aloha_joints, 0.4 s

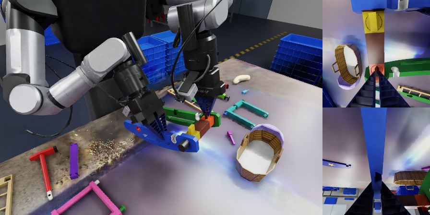R joints -38 -26 46 -127 -8 99 142, 398 -42 117, 56 9 -82, -20 98 -3, 14. L joints -92 46 -71 -93 76 86 99, 448 89 172, 24 2 -97, -95 -17 -24, 9. Camera 720 -321 550, -61 51 -60, 64 77 0
[-1.598, 0.802, -1.241, -1.629, 1.327, 1.496, 1.723, 0.08, -0.671, -0.452, 0.805, -2.223, -0.135, 1.736, 2.485, 0.14]

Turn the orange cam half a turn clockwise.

[-1.598, 0.802, -1.241, -1.629, 1.327, 1.497, 1.724, 0.23, -0.671, -0.452, 0.805, -2.225, -0.135, 1.735, 2.485, 0.00]
